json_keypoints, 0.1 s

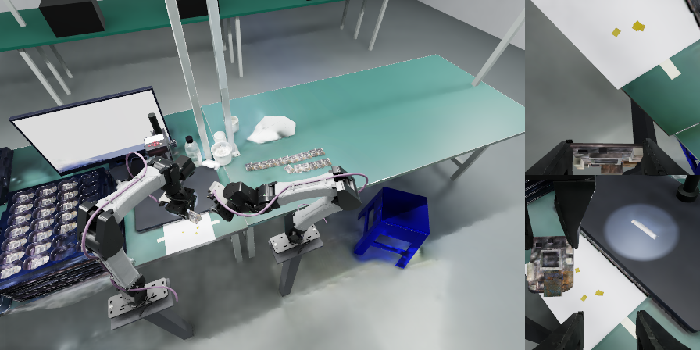R 161 -37 201, 56 62 -54, 73 -68 -3, 28. L 182 63 177, -14 -10 -98, 76 -65 -4, 36. Camera -377 -16 1021, 58 -23 -78, -37 -93 0
{"right": {"points": [93.3, -111.8, 266.1, 143.1, -20.7, 201.4, 178.3, -53.6, 200.1]}, "left": {"points": [198.7, 74.4, 295.1, 202.6, 44.5, 175.7, 160.5, 80.8, 178.2]}}

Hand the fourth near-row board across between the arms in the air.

{"right": {"points": [102.1, -148.2, 252.2, 150.2, -63.5, 177.9, 185.7, -98.0, 178.0]}, "left": {"points": [193.7, 110.2, 309.7, 199.4, 79.8, 191.1, 160.1, 111.8, 191.8]}}
